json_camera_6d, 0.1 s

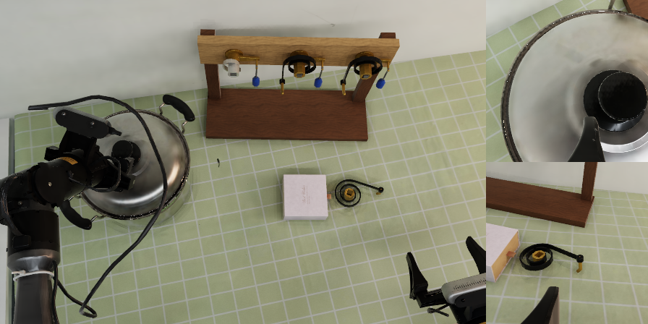R 346 158 829, -20 -75 63, 97 -25 1, 100. L -223 -6 802, 20 -20 96, 94 33 -12, 57. Camera 987, 0 -34 -94
{"right": {"position": [0.346, 0.158, 0.829], "rotation": [-0.156, -0.615, -0.773, 0.968, -0.252, 0.005], "gripper": 0.100}, "left": {"position": [-0.223, -0.006, 0.802], "rotation": [0.291, -0.923, -0.251, 0.936, 0.329, -0.124], "gripper": 0.057}}

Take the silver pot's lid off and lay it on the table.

{"right": {"position": [0.347, 0.158, 0.829], "rotation": [-0.156, -0.614, -0.773, 0.968, -0.252, 0.005], "gripper": 0.100}, "left": {"position": [-0.219, -0.016, 0.828], "rotation": [0.296, -0.919, -0.259, 0.935, 0.335, -0.120], "gripper": 0.058}}
